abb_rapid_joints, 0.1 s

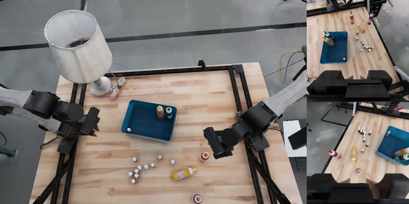R joints 14 60 50 -42 8 11, -124 -233 162, -21 60 -77, 95 32 -1, 51. L joints -1 56 63 -62 1 0, -57 252 222, -16 -55 -82, -96 26 1, 22. Camera -315 -61 1001, 45 8 -89, 0 -100 -9
T_ROB_R: MoveAbsJ [13.8,59.7,50.0,-41.6,7.9,11.1], vmax, fine, tool0;
T_ROB_R: g_MoveTo 50.9;
T_ROB_L: MoveAbsJ [-1.4,56.5,63.0,-61.6,0.7,0.1], vmax, fine, tool0;
T_ROB_L: g_MoveTo 22.3;

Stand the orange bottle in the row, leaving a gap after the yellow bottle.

T_ROB_R: MoveAbsJ [15.0,61.6,48.3,-41.7,9.5,12.5], vmax, fine, tool0;
T_ROB_R: g_MoveTo 50.1;
T_ROB_L: g_MoveTo 22.2;
